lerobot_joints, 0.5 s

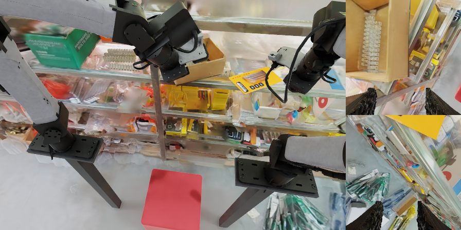R joints -6 58 47 -51 7 -61, 239 -358 846, 43 -18 -89, 69 -57 44, 35. L joints -66 88 67 -36 -28 10, 229 -9 872, 62 -25 -74, -76 -44 -49, 48. Camera -243 -64 1243, 61 10 -78, 16 -99 0
{"right_j1.pos": -6.3, "right_j2.pos": 58.4, "right_j3.pos": 46.6, "right_j4.pos": -51.4, "right_j5.pos": 7.2, "right_j6.pos": -60.8, "right_grip.pos": 37, "left_j1.pos": -66.0, "left_j2.pos": 88.4, "left_j3.pos": 67.3, "left_j4.pos": -36.0, "left_j5.pos": -28.3, "left_j6.pos": 10.2, "left_grip.pos": 51}

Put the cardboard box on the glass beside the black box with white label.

{"right_j1.pos": -6.3, "right_j2.pos": 58.4, "right_j3.pos": 46.6, "right_j4.pos": -51.4, "right_j5.pos": 7.2, "right_j6.pos": -60.8, "right_grip.pos": 37, "left_j1.pos": -66.2, "left_j2.pos": 88.4, "left_j3.pos": 67.2, "left_j4.pos": -36.2, "left_j5.pos": -28.3, "left_j6.pos": 10.2, "left_grip.pos": 51}
